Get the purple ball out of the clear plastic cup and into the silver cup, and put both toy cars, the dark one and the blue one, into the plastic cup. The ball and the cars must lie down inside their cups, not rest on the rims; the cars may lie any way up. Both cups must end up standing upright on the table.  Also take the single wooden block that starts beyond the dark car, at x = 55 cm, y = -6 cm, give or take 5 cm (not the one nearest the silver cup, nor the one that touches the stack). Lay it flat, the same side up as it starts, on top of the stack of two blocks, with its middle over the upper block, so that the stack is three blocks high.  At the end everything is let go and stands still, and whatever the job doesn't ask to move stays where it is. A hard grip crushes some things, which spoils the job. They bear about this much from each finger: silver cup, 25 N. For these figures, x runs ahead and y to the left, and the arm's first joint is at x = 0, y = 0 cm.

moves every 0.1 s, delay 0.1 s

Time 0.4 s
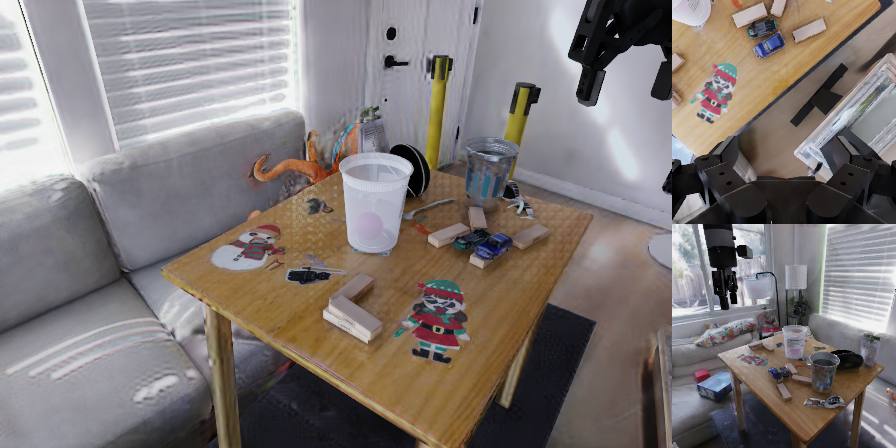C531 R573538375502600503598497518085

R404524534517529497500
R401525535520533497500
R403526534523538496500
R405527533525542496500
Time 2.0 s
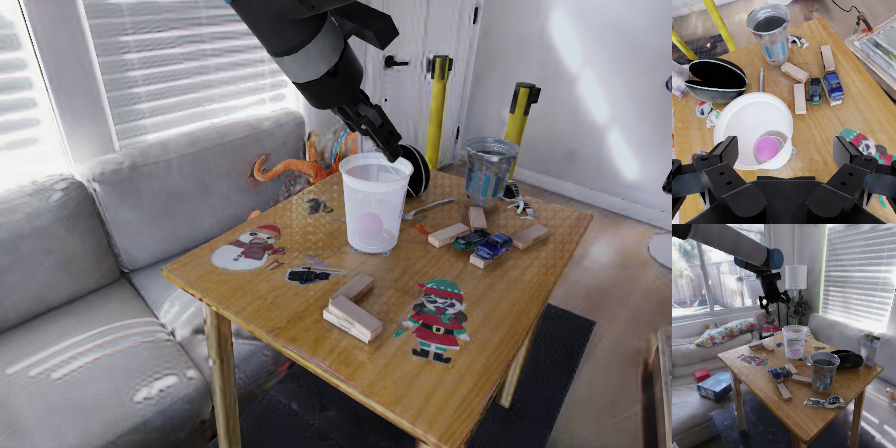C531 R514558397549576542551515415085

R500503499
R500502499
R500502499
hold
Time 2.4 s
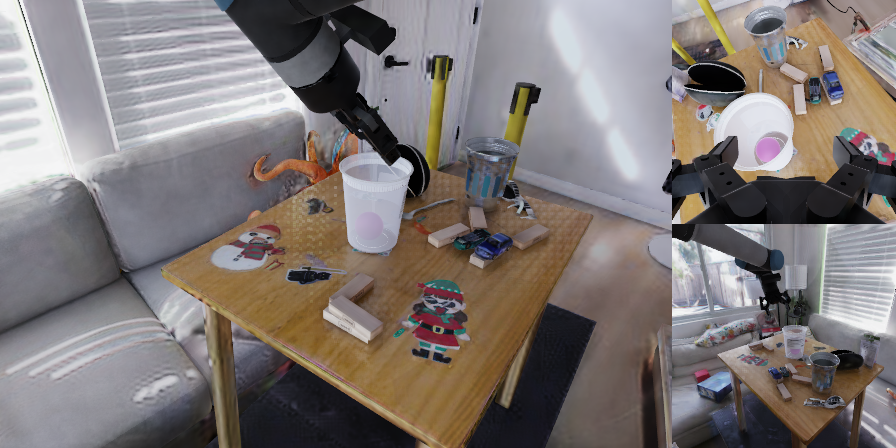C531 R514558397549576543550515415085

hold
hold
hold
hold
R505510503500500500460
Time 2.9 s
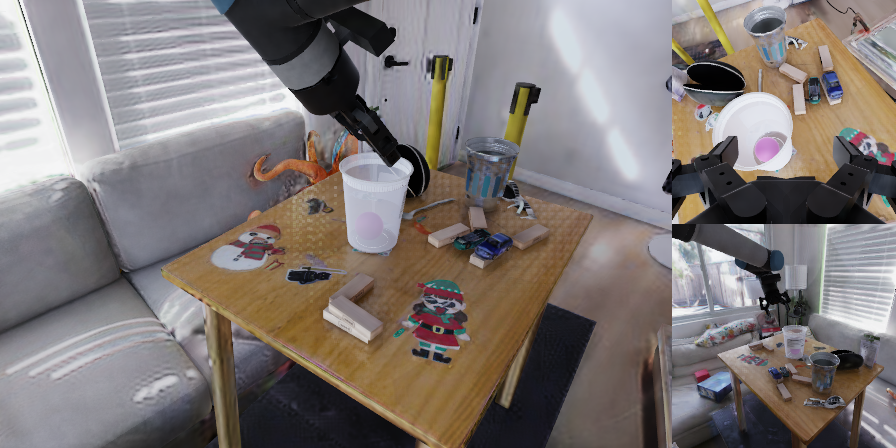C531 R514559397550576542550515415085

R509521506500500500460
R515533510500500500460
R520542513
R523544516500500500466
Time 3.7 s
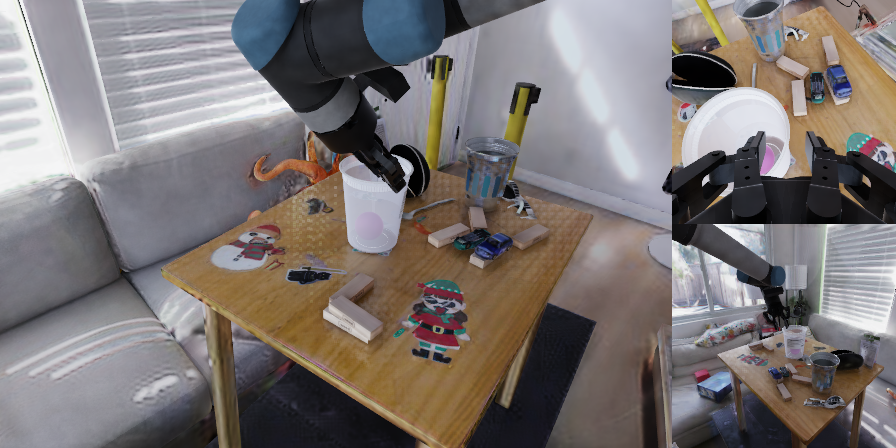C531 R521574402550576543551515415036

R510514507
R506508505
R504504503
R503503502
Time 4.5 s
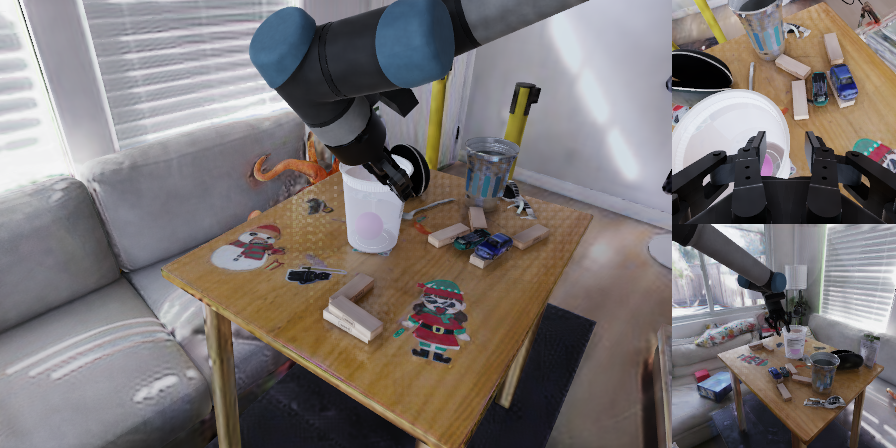C531 R523577404550576543551515415036

hold
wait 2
R499499500500500500464
R499499500500500500464
R499499500500500500464
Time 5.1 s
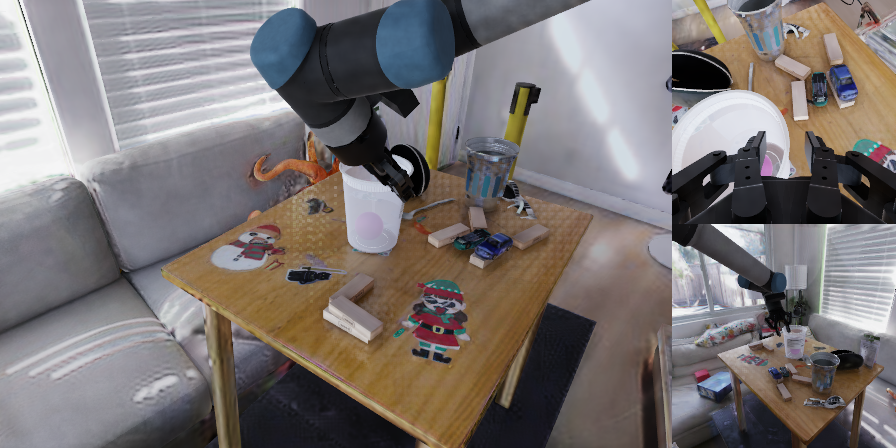C531 R524577404550576542551515415036

hold
R499499500500500501478
R500500500500500501493
R503487502499500502493
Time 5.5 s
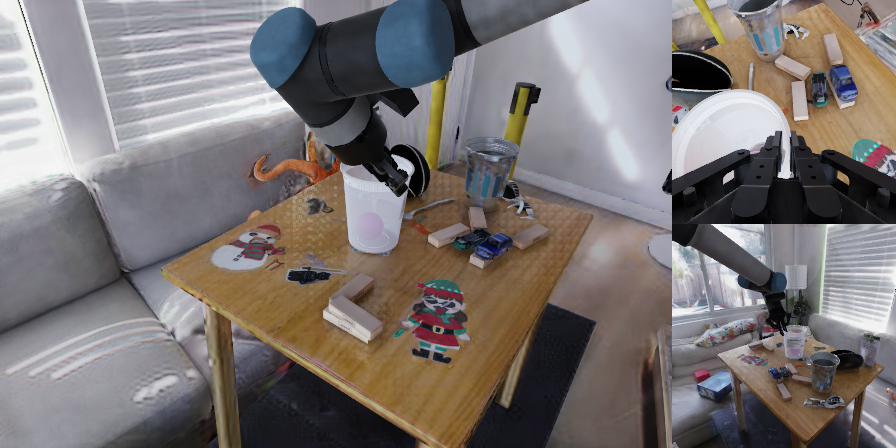C531 R523577404550576543551515415007

R507473504498500504493
R519463511493500513493
R529456516487500523493
R538459522482500531493
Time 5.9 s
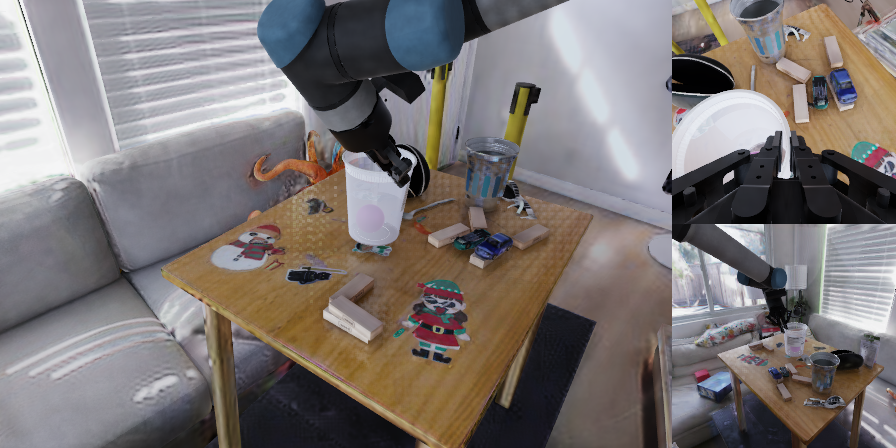C531 R526571406545580540549515414007

R544464525479500537493
R548471528477500541493
R551477529477500542493
R552483530477500543493
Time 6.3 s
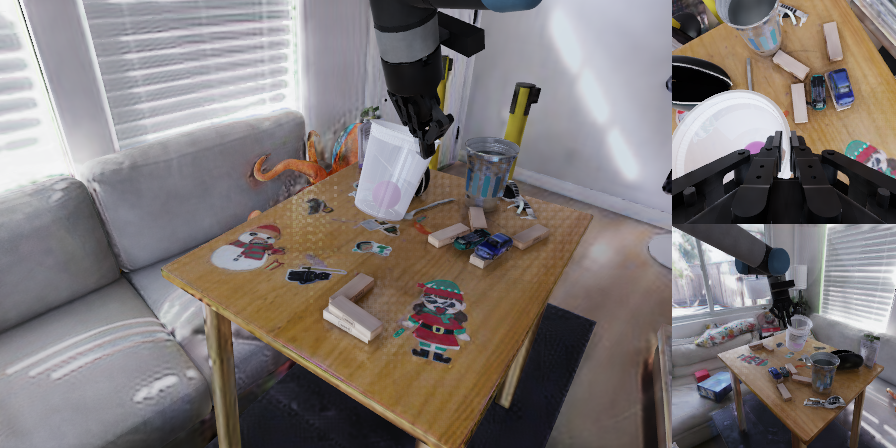C531 R537564412518596522544512411007

R554487531477500543493
R555492532477500544493
R556495533477500544493
R555499532478500542493
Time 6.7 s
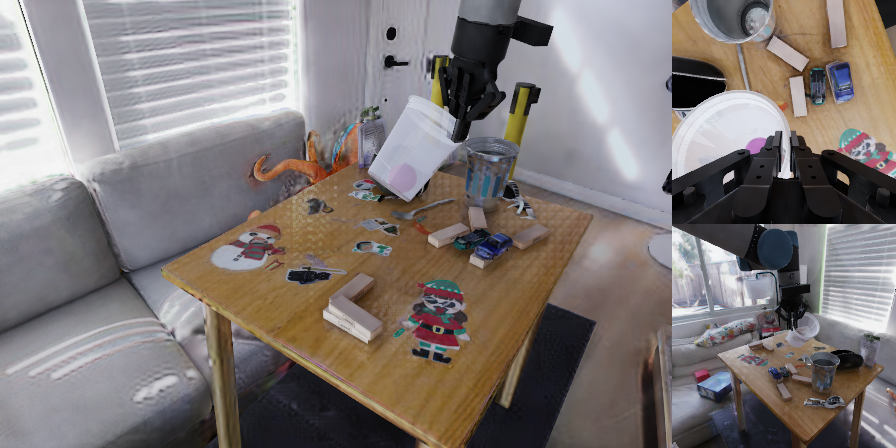C531 R550561420483599501540508409007

R554501532479500541493
R547502527482500534493
R540503523485501528493
R528502516490501519493
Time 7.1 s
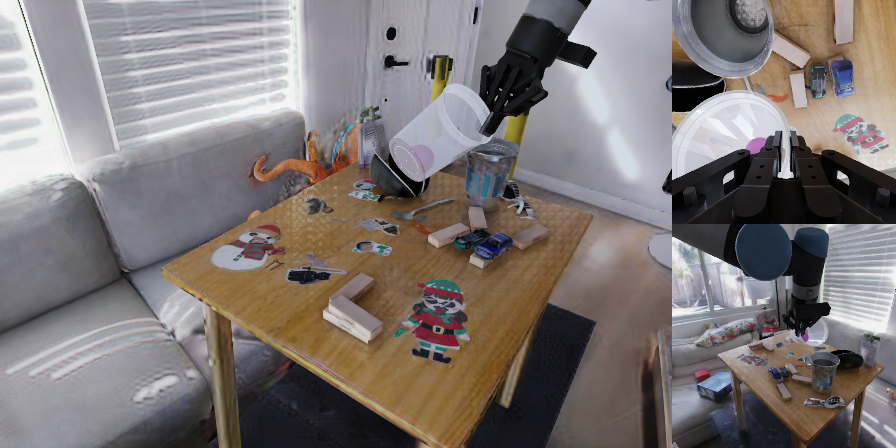C531 R562562427453587485539504408007

R517502509494501512493
R510502504497501507493
R505502501498500503493
R503502500
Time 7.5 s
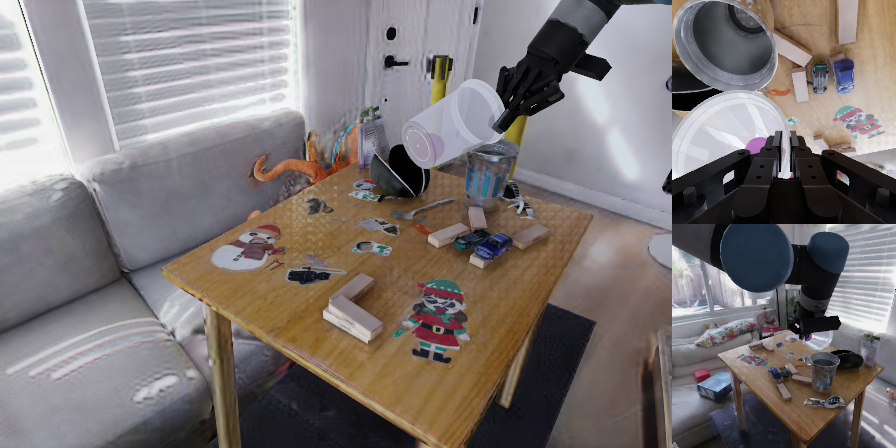C531 R566562430445581481537504407007

R501502499
R501502499
hold
hold
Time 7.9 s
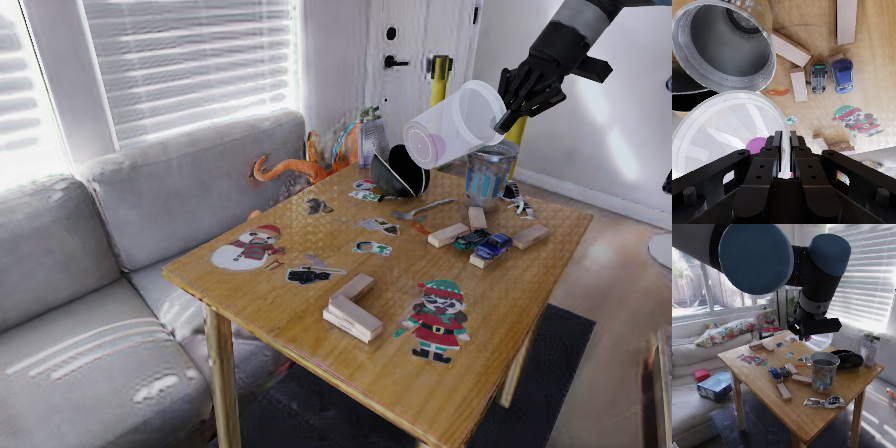C531 R566562430444581480538503407007

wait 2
R502500502497500506493
R505500504494500511493
R507501505492500515493
R508502506490500517493
R507503505491501516493
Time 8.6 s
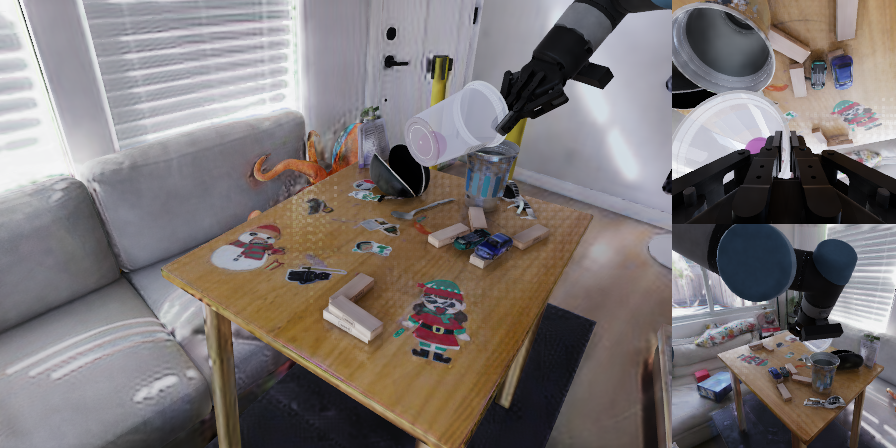C531 R567563430438574476538501407007

R506502505493501513493
R505502505494501511493
R504502504495500509493
R504502504496500508493
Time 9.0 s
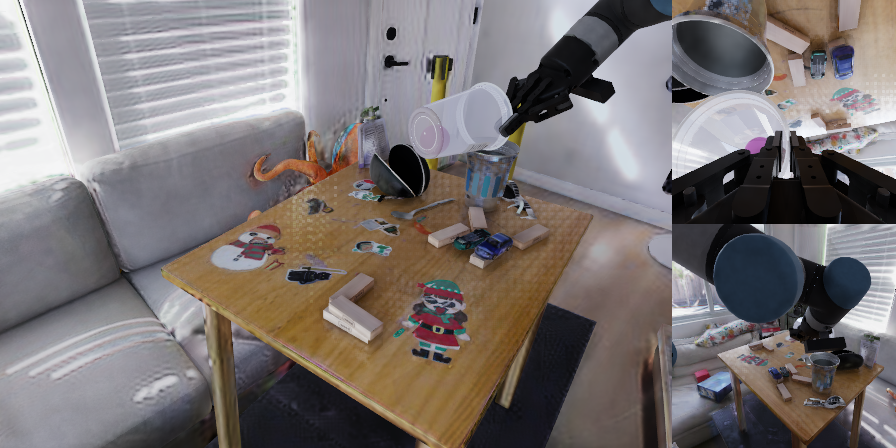C531 R569564431430565472537499407007

R504501504496500507493
R504500504497500507493
R503500504497500507493
R503499503497500507493
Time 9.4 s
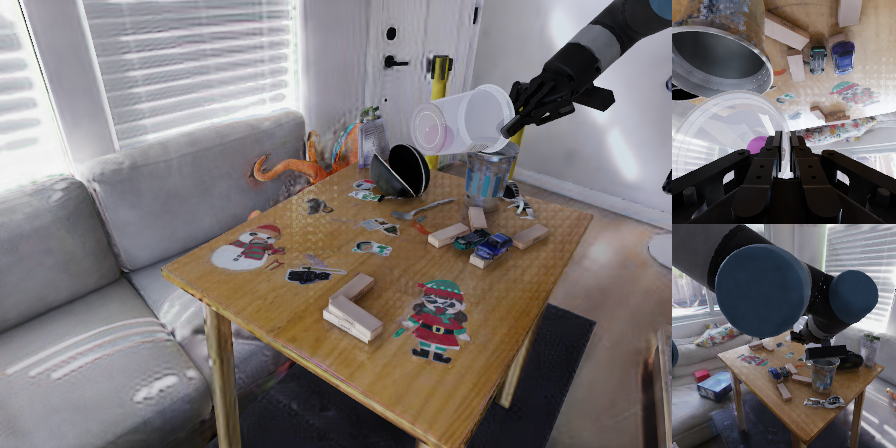C531 R570565431426560469537498407007

R503499503497500507493
R503499503496500507493
R503499504496500507493
R503498504497500505493
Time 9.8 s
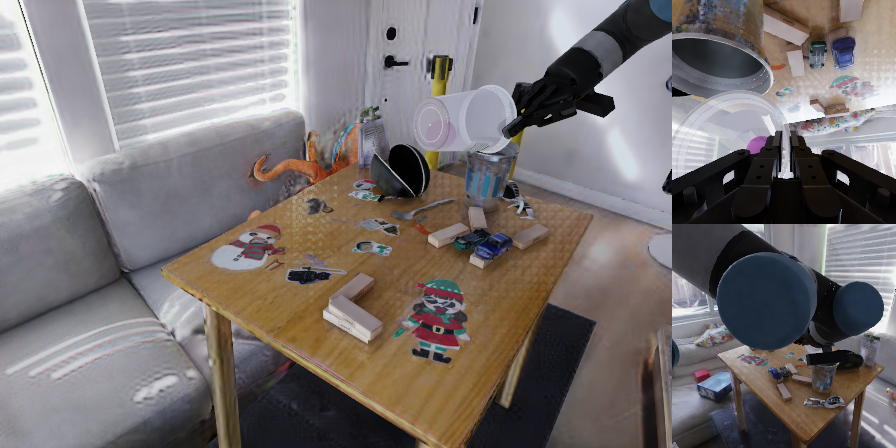C531 R570565432423555467538498407007

R502498503498500504493
R501498503
R501498502
R500499502
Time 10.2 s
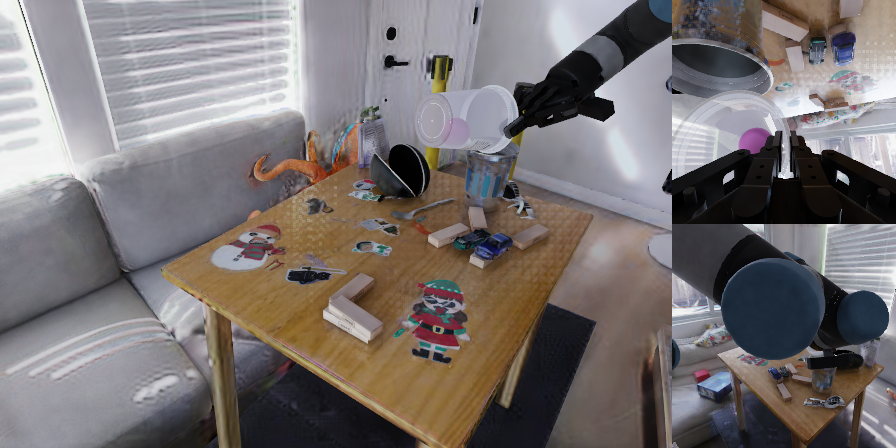C531 R571565432421552466538497407007

R500499502
hold
hold
hold
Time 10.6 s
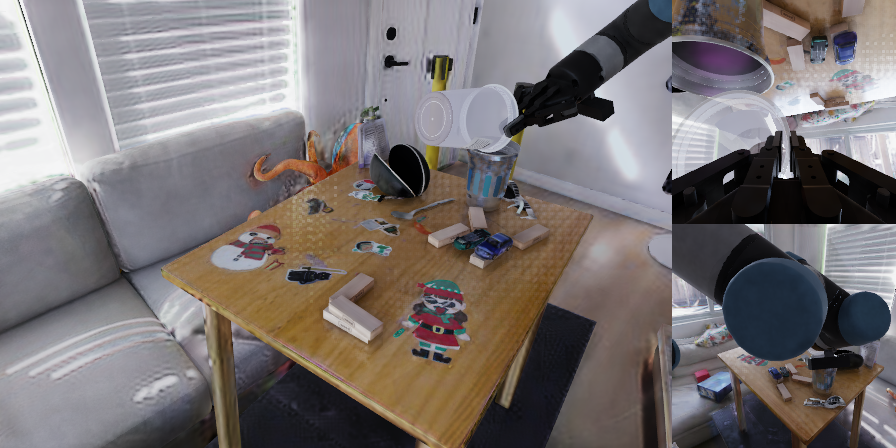C531 R571564433421551466538497407007

hold
hold
R495490496503500496493
R489480493505500492493
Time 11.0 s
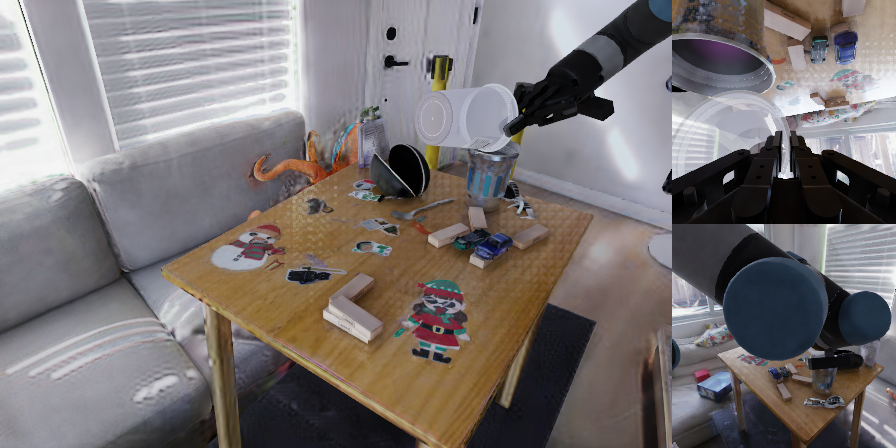C531 R571564433421551467537497407007

R472473482512500480493
R455469472518500469493
R440474463524500458493
R430479458529501452493
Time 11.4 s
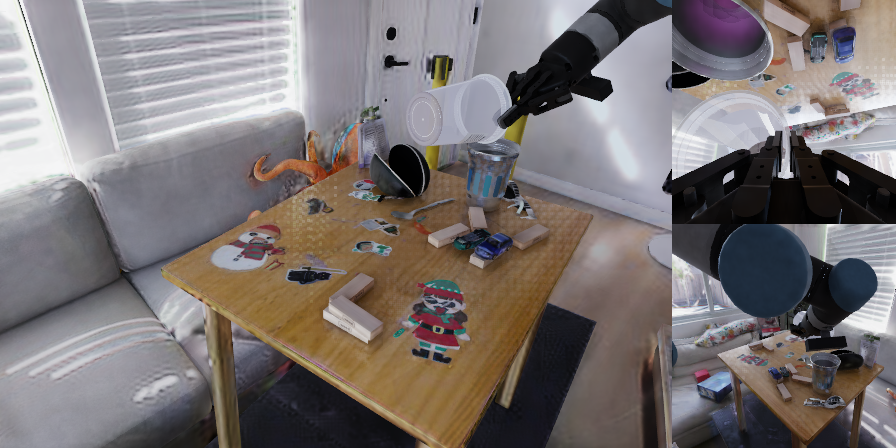C531 R564558428433568472538499408007

R426488456532501448493
R424494456535501447493
R427502459536501447493
R430508460536501447493
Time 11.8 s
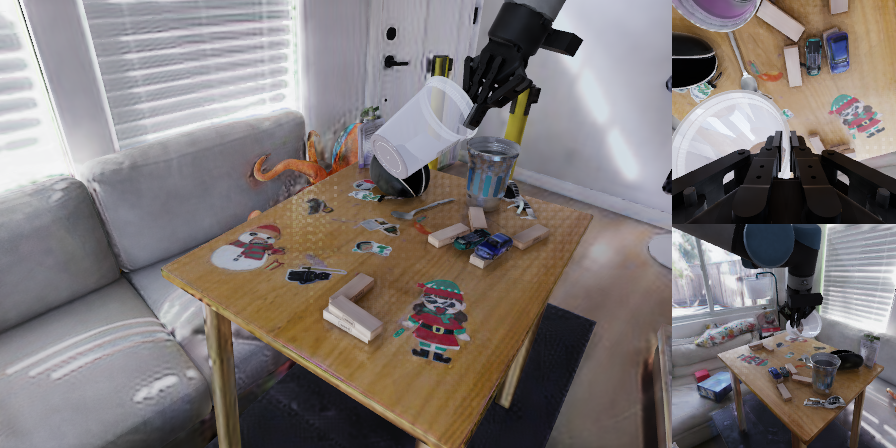C531 R546557417471595492540505409007

R436517464536500446493
R441524466536500446493
R450531471534499447493
R458537475533499449493
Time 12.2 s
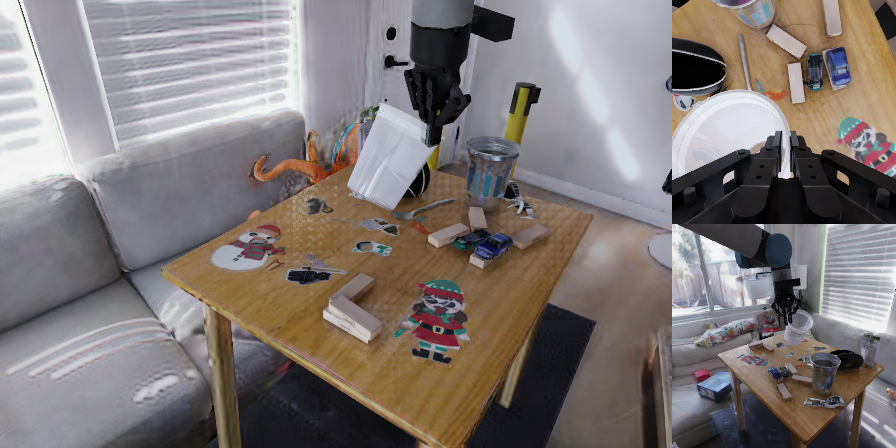C531 R532563409517597520543511411007

R468539481527498459493
R476541486521498469493
R484536491513498480493
R490530494508499488493
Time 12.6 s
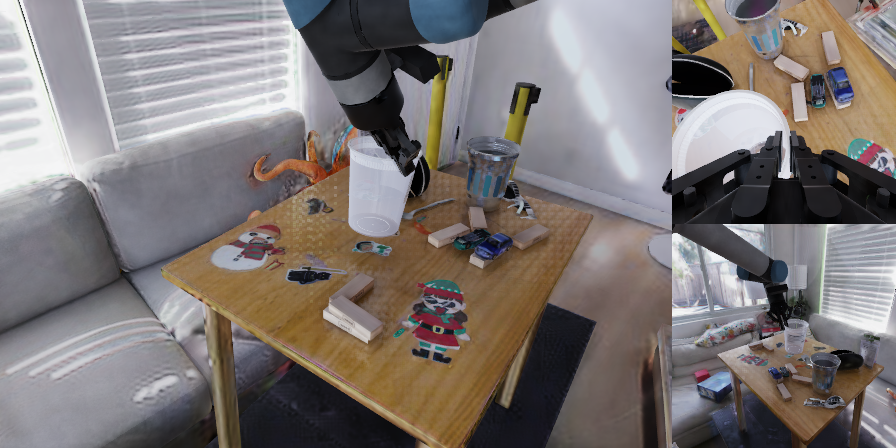C531 R525572405546580540549515414007

R495521496504499494493
R497513497502499497493
R499507498
R499504498
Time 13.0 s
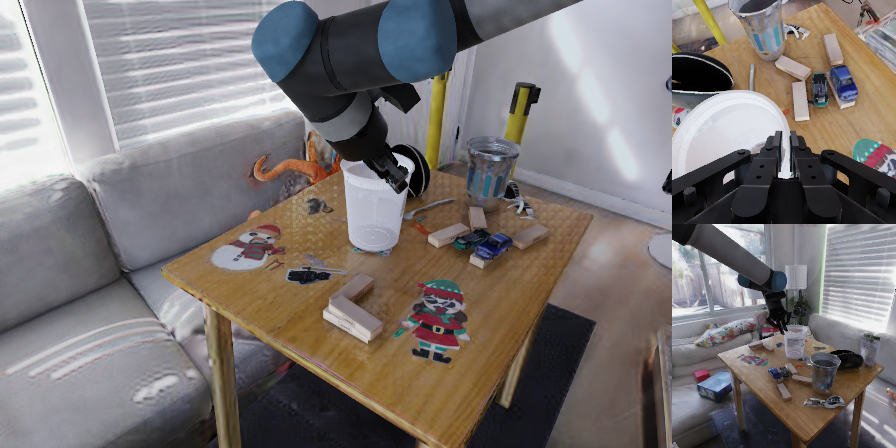C531 R523577405549576543550516415007

R500503499
R500502499
R501502499
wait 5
R501500499499501500539
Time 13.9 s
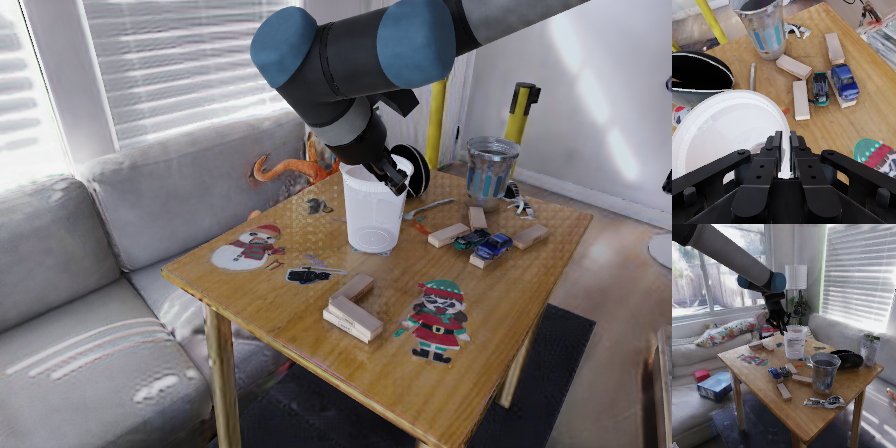C531 R523577404549576543551516415007

R501500499499501500539
R501500499499501500539
R500500500499500500539
R498484496500499499526
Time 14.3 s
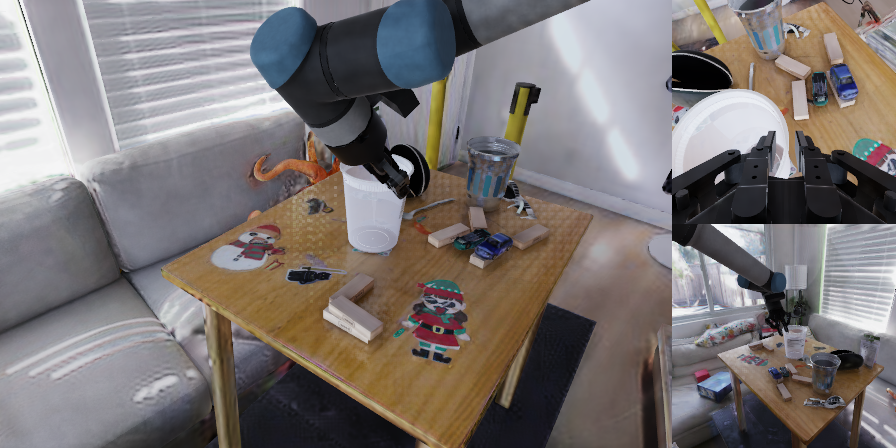C531 R523577404549576543550515415034

R496469493500499498511
R520464488499495493500
R544462484498492490500
R566486481498490488500
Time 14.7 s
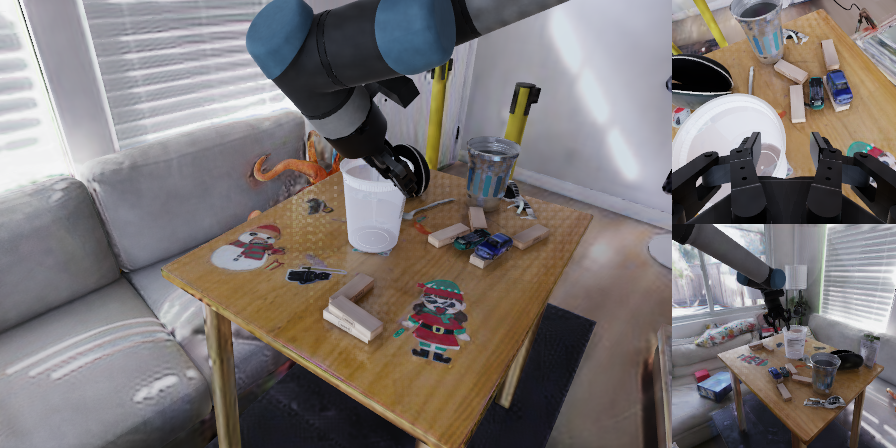C531 R525572402551574543553512416045

R581511480497489487500
R579536480498490488500
R573554481498492490500
R556555485499493492500
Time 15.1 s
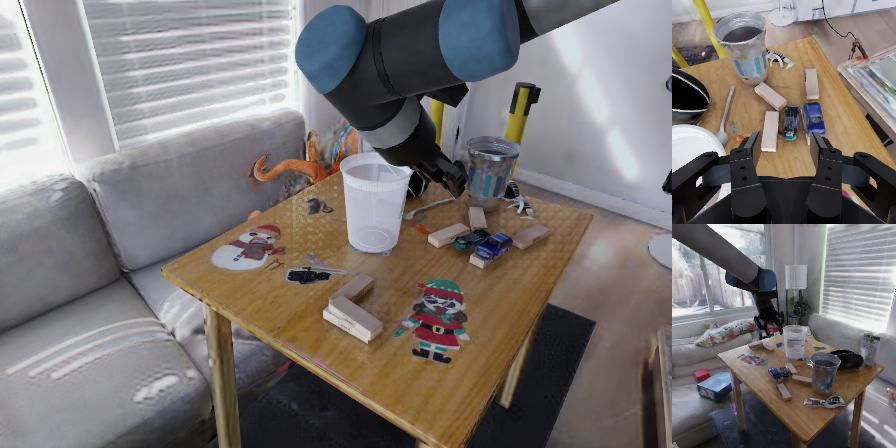C531 R544576397555570546561504421045

R542552488499495494500
R526536493499496496500
R516523496500498497500
R508512499
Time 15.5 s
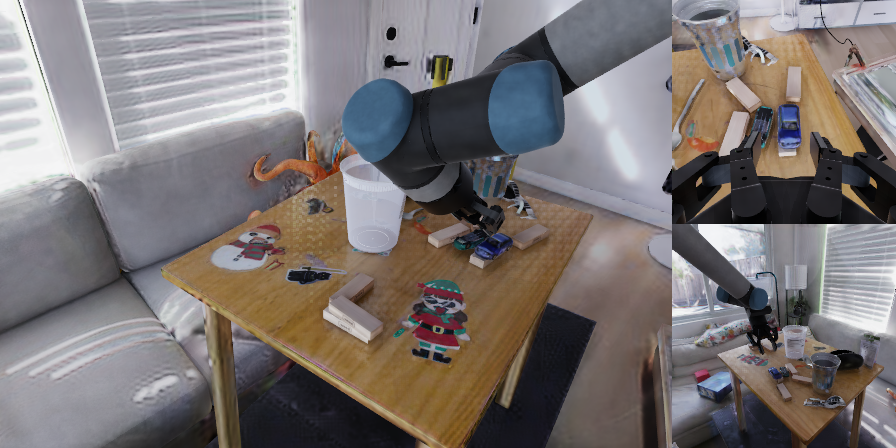C531 R553588394557567548564500423045

R504505500
R502502501
hold
hold
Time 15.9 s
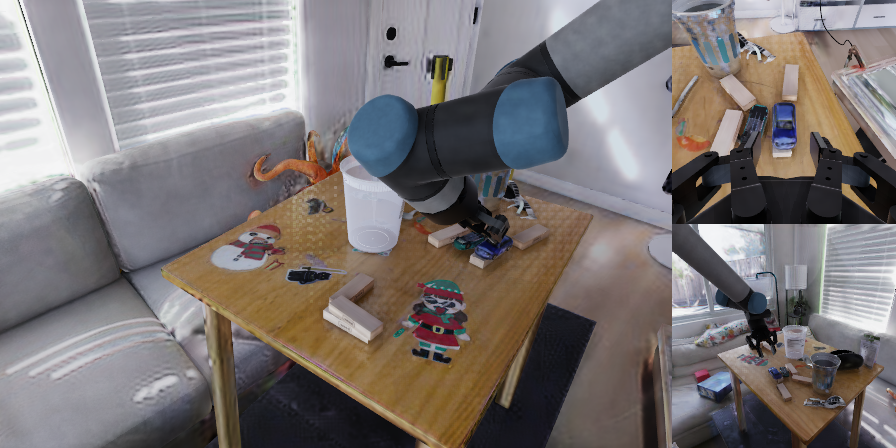C531 R554589394557566548564500424045

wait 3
R509507508
R518514515
R520524517
R519532516
R514532511
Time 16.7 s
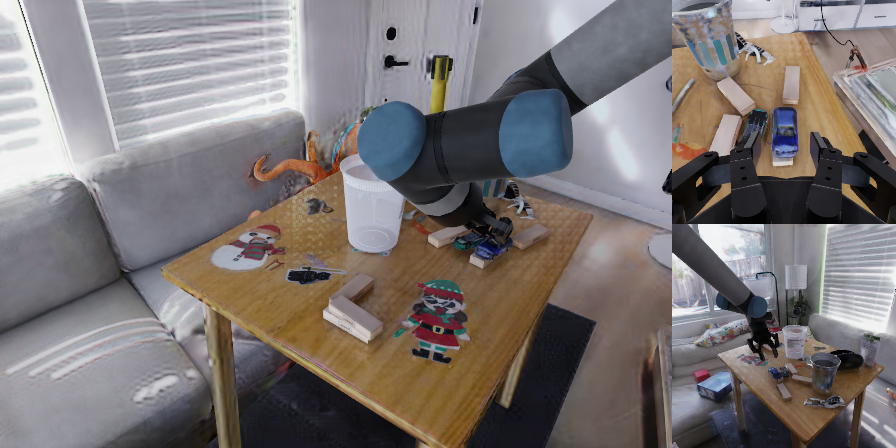C531 R558593397557566548564500423045

R509529507
R505522503
R503517501
R501511500
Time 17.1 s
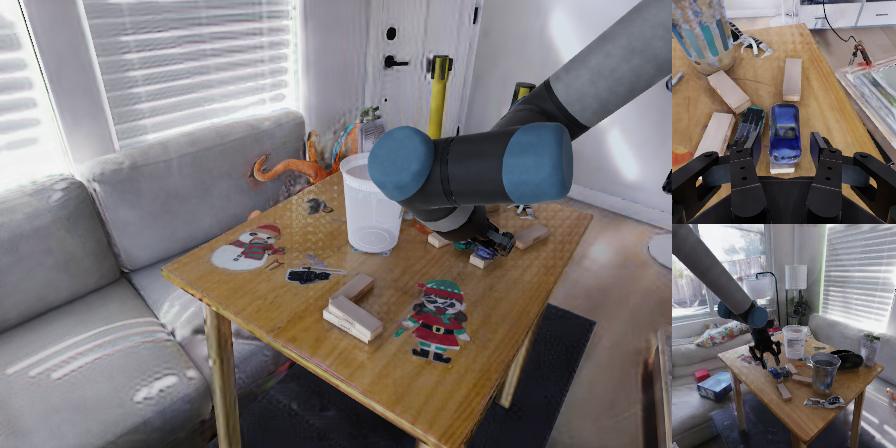C531 R560599399557566548564500423045

R500506500
R500503500
hold
hold
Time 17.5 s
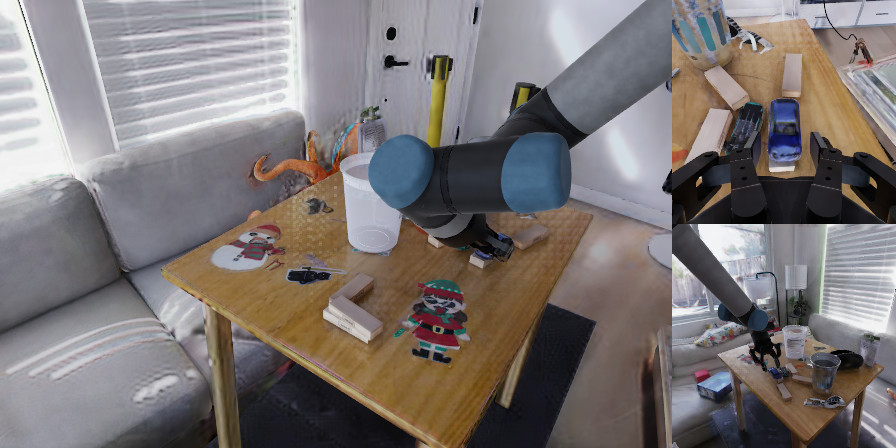C531 R560601399557566548564500423045

hold
R500500500499500500460
R500500500499500500460
R500500500500500500460
hold
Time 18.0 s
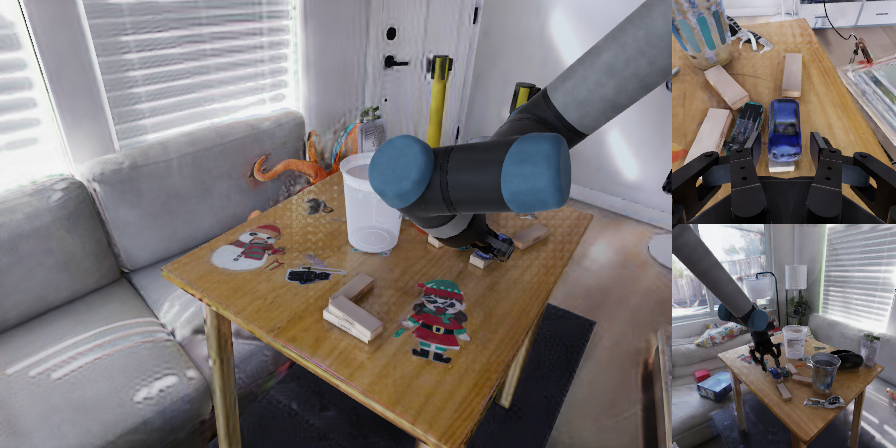C531 R560601399557567548564500423031

R500500500500500500469
R500500500500500500470
R498487501498500502470
R496474502496500505490
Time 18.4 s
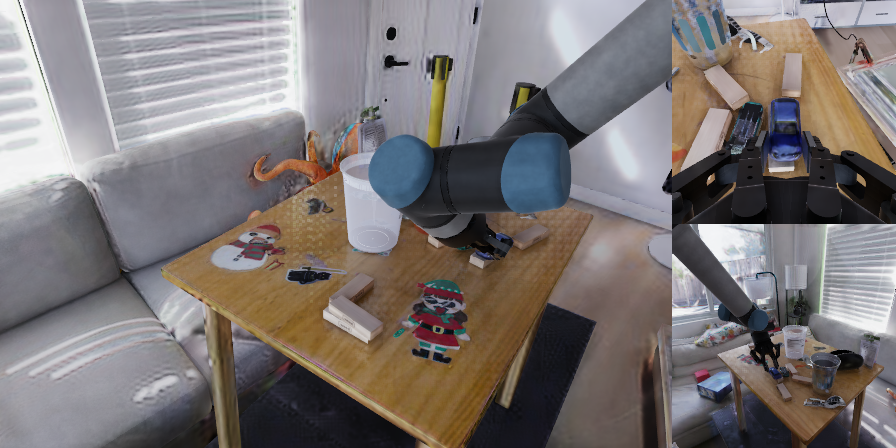C531 R560601399557567548564499423030

R487453507490500512490
R477436513485500519490
R465425519481500524490
R456418524479500527490
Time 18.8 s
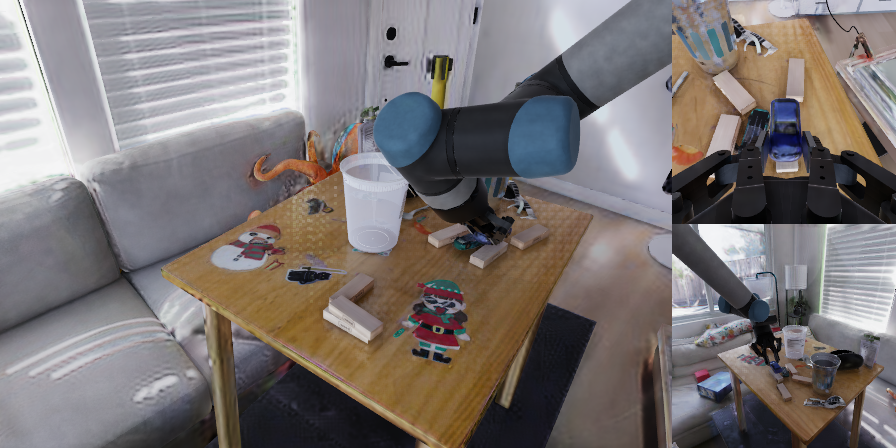C531 R557590401550576541564499423030

R446416527478499528490
R439417529478499528490
R431422530478499528490
R425427530478500528490
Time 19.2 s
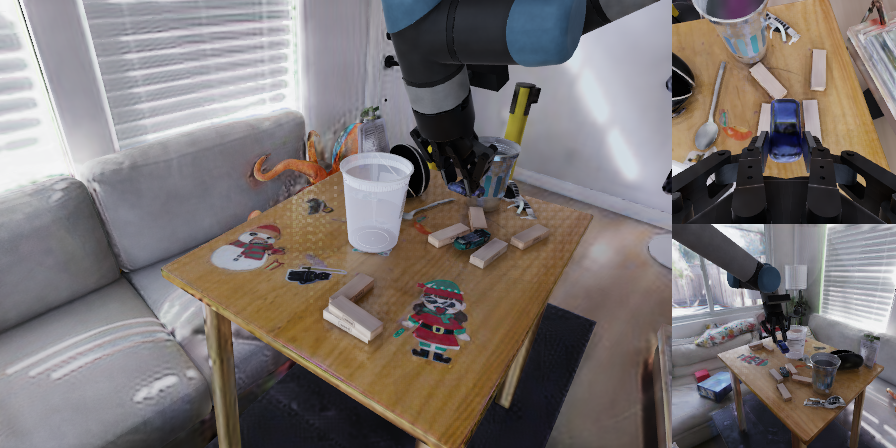C531 R544572407531592524564499424030

R424441527479500527490
R424454524480500526490
R436472518484500521490
R446487514487500517490
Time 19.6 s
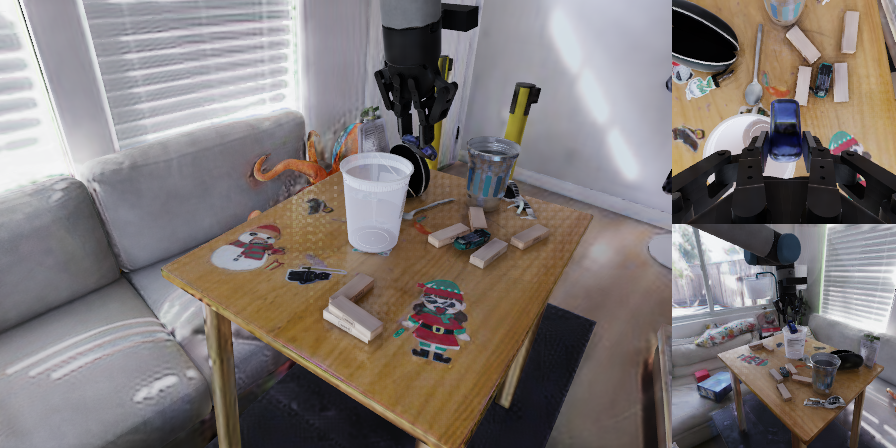C531 R525559413510599507565499424030

R463495509491500511490
R477499505495500506490
R487499503497500503490
R494499502
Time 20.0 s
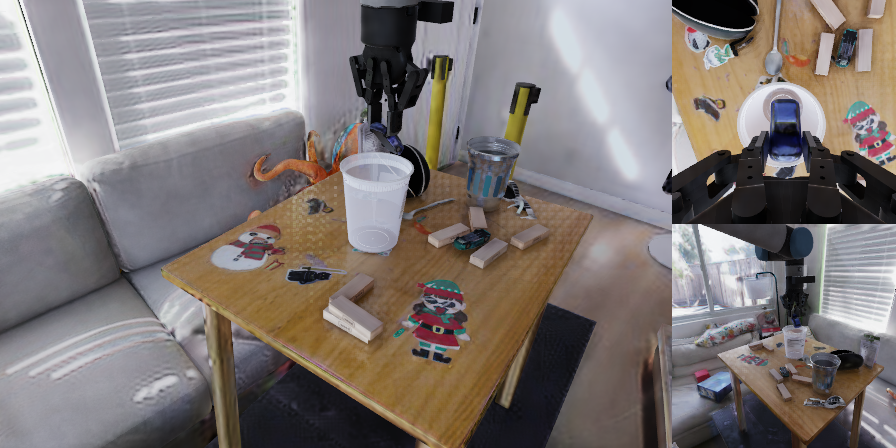C531 R517557415501600500565500424030

R497499501
hold
hold
hold
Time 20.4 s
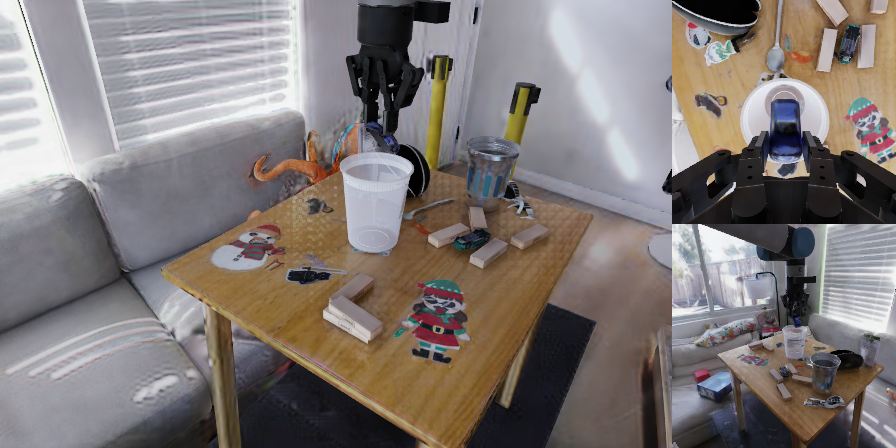C531 R516557415501600500565499424030

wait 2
R500514500
R500527500
R500543500
R500555500
R501561500
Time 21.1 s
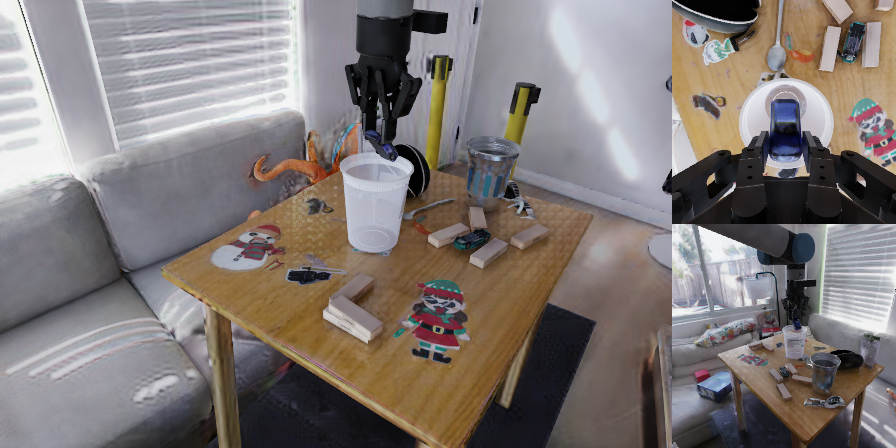C531 R516564416500600500565500424030

R501563499
R501556499
R501547499
R501536499
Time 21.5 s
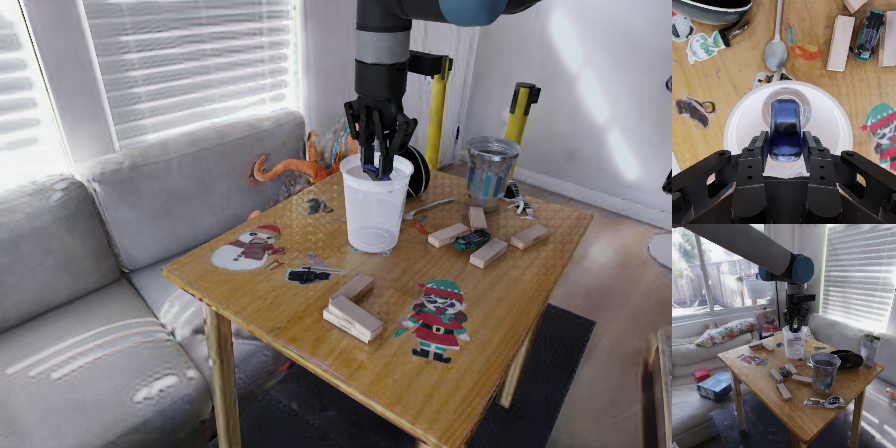C531 R516578416500600500565500424030

R501527499
R501518499
R501511499
R501507499
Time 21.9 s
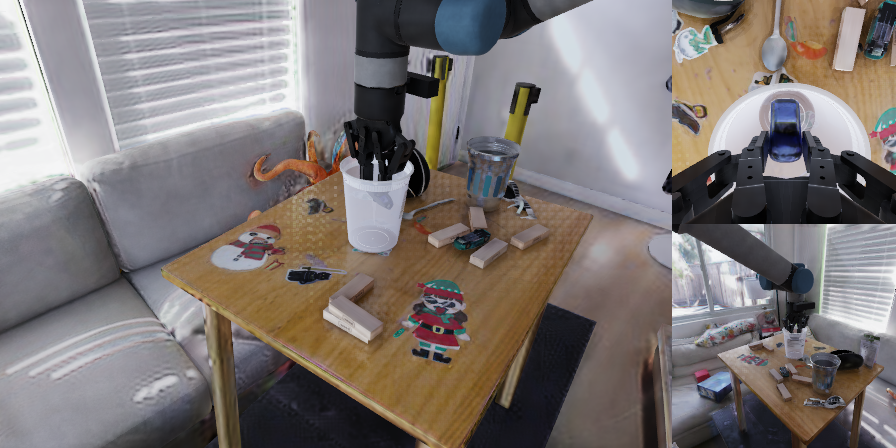C531 R516583416500600500565500424030

R501504499
R501503499
R501502499
hold
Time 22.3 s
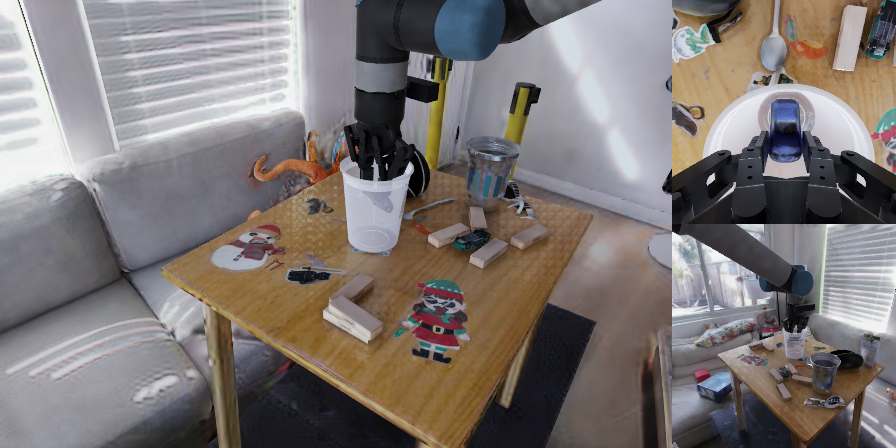C531 R516584416500600500565499424030

hold
hold
hold
hold
R500498500500500500514
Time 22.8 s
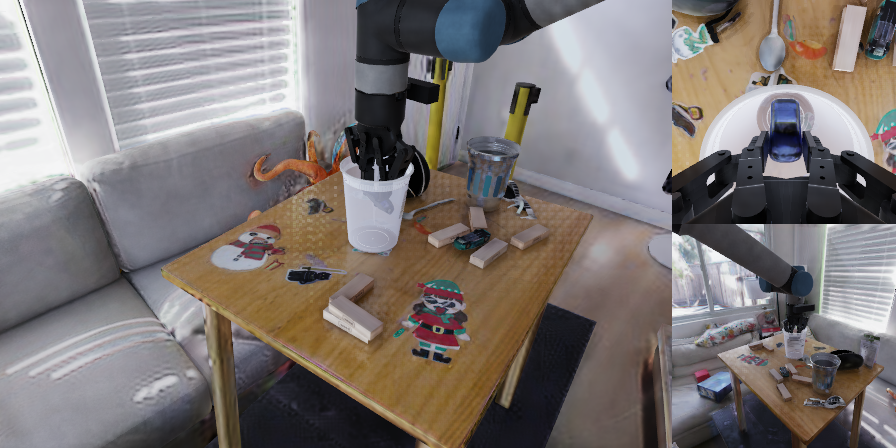C531 R516585416501600500565499424030

R500498500500500500507
R500498500500500500507
R500498500500500500507
R499498500
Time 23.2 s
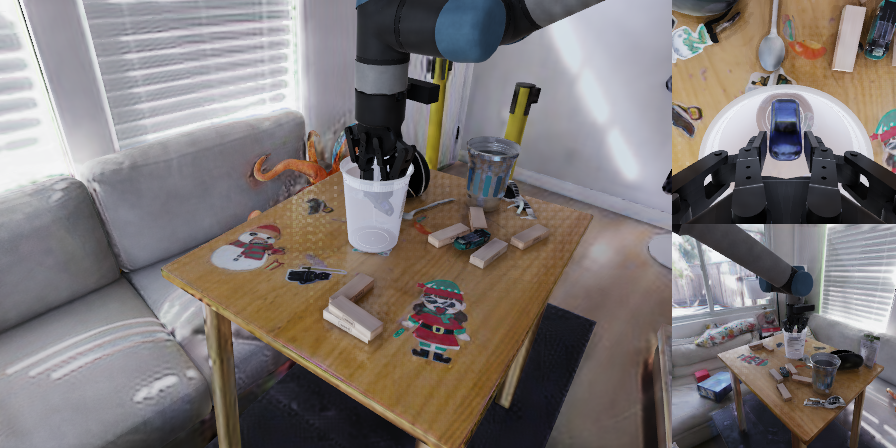C531 R516585415501600499565499424038

R499498500
R499498501
hold
hold
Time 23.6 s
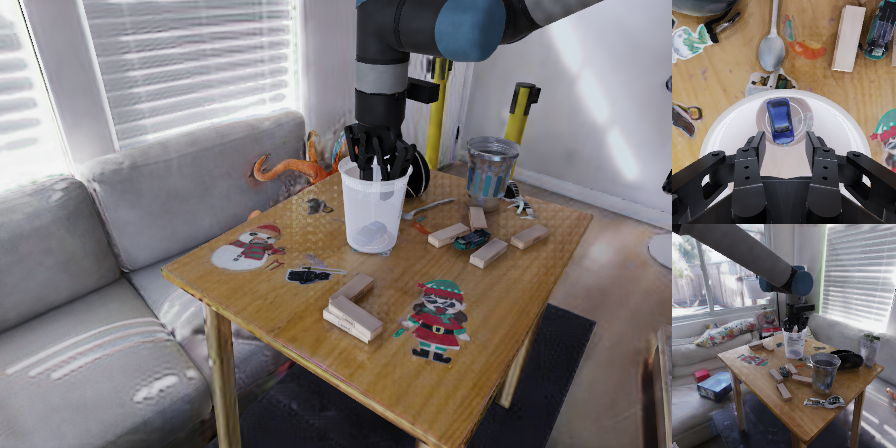C531 R516584416501600500565499424037

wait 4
R501486500501501499500
R503472500
R518454500505506493500
R533440500509510488500
R556450494512513482500
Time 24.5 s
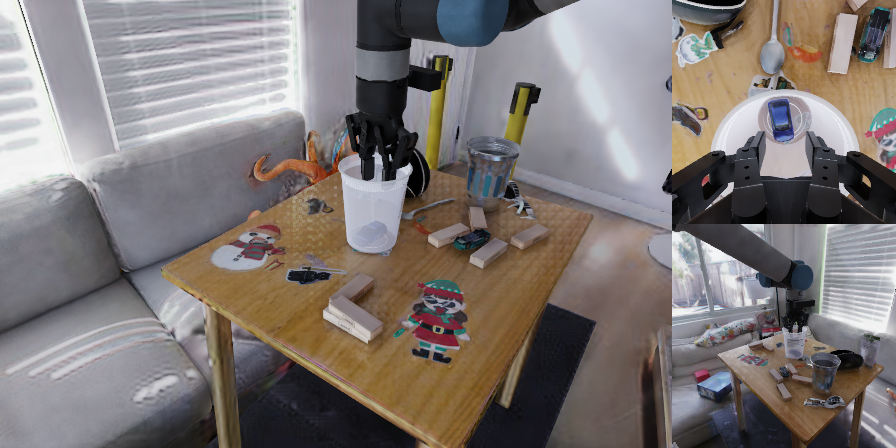C531 R518577416504600502562499422037

R574463489514515479500
R580495481513515480500
R580524475512514481500
R567547473509511486500
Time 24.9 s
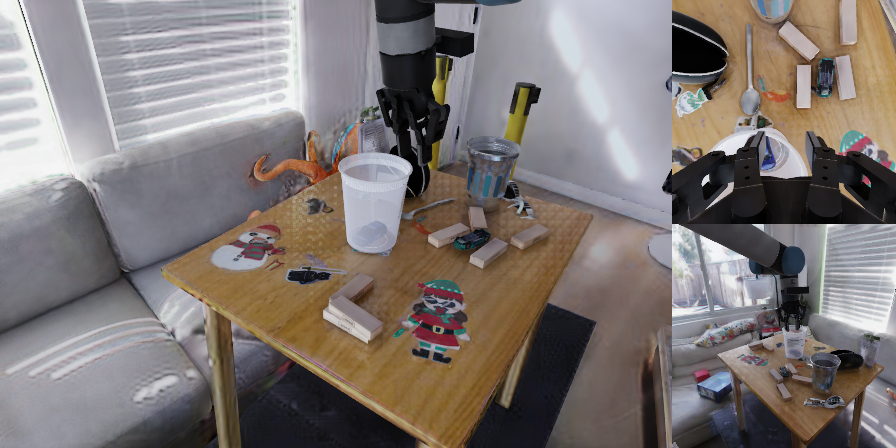C531 R535570413521597511552499415037

R554562474507508489500
R537560479505505493500
R524555485503502496500
R514540490
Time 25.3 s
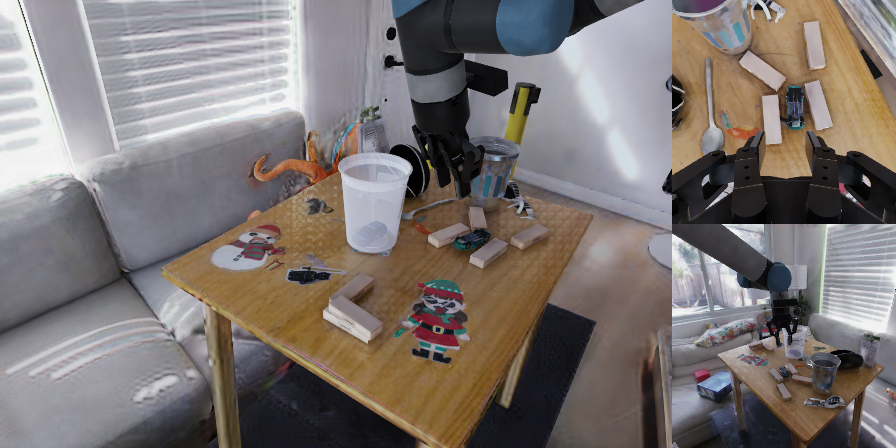C531 R547583408530594516546500411037

R508527494
R504517496
R503511497
R502507498
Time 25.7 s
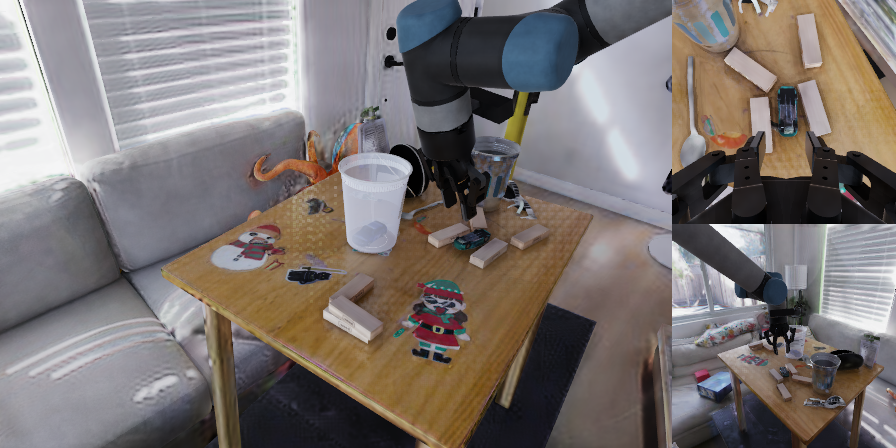C531 R549589407530594516546500411037

R501503498
hold
hold
R499498500
